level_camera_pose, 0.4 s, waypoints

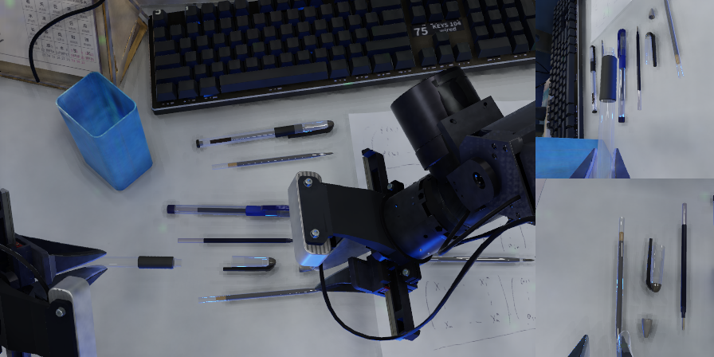R 16 665 303, -67 74 -7, -8 2 100, 18. L -187 618 297, 69 47 55, -3 78 -63, 10. Camera 715, -5 85 52, 100 6 0
R504666326433574493492502600018 L453655324569547555497578437010

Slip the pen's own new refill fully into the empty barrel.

R494671327433574494493501600018 L453655324569547555497578437000
